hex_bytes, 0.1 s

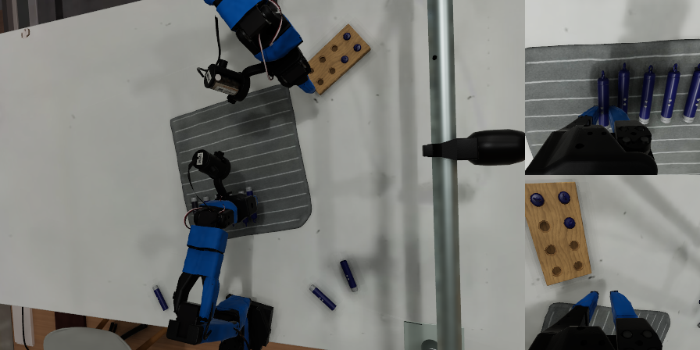R -127 578 105, 25 91 -34, 49 -42 -76, 14. L -268 642 -96, 0 100 6, -99 1 -17, 11. Camera 665, -34 94 -7, 94 34 0

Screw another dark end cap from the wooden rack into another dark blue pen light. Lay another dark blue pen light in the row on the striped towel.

8167FD80080780D7D5E0A800800800800800800FFF
